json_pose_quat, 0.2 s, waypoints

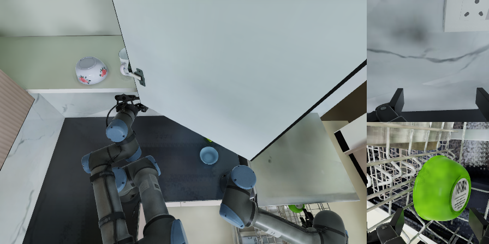R -142 -820 -282, 82 -12 -56, 57 6 82, 80. L 374 221 317, 86 -2 -52, -3 -100 0, 87. Camera -196 -12 1069, 50 -1 -86, -3 -100 0
{"right": {"position": [-0.142, -0.820, -0.282], "rotation": [0.378, 0.626, 0.622, 0.281], "gripper": 0.080}, "left": {"position": [0.374, 0.221, 0.317], "rotation": [0.006, 0.871, -0.013, 0.491], "gripper": 0.087}}

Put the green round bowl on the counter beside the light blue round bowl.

{"right": {"position": [-0.123, -0.823, -0.294], "rotation": [0.377, 0.629, 0.620, 0.278]}, "left": {"gripper": 0.088}}
